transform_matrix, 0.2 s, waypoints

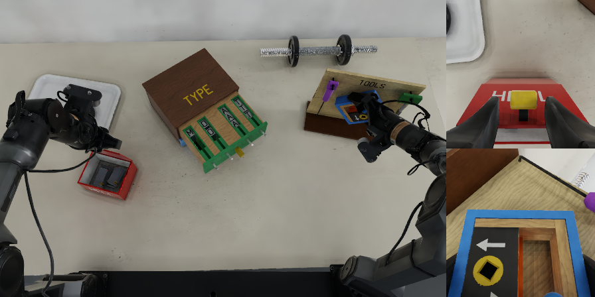R 407 -371 124, 78 29 -56, 29 62 73, 88. L 318 272 167, 23 -7 -97, -30 -95 0, 39. Camera -1 -4 865, 38 -2 -92, -3 -100 1
right matrix: -0.556 0.295 0.777 0.407 0.729 0.622 0.286 -0.371 -0.399 0.725 -0.561 0.124; gripper: 0.088
left matrix: 0.925 -0.302 0.230 0.318 -0.293 -0.953 -0.073 0.272 0.241 0.000 -0.971 0.167; gripper: 0.039

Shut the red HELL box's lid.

right matrix: -0.574 0.310 0.758 0.406 0.692 0.678 0.246 -0.370 -0.438 0.666 -0.604 0.118; gripper: 0.076
left matrix: 0.923 -0.306 0.234 0.323 -0.297 -0.952 -0.075 0.269 0.246 0.000 -0.969 0.156; gripper: 0.040
